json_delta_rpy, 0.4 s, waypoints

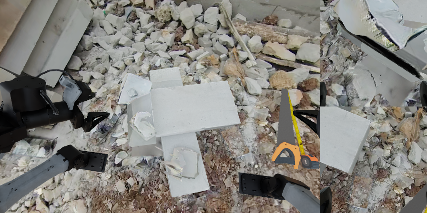R 244 -368 419, 51 39 -76, 61 -79 1, 98. L 197 258 372, 49 -54 -68, -67 -74 10, 97. Camera 61 -2 822, 32 11 -94, 13 -99 -7

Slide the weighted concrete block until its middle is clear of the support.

{"right": {"rotation": {"roll": 0.0, "pitch": -0.1, "yaw": 0.0}, "grip": 1.00}, "left": {"position": {"x": 12.9, "y": -23.5, "z": -129.1}, "rotation": {"roll": -14.4, "pitch": -19.5, "yaw": -23.4}, "grip": 1.00}}
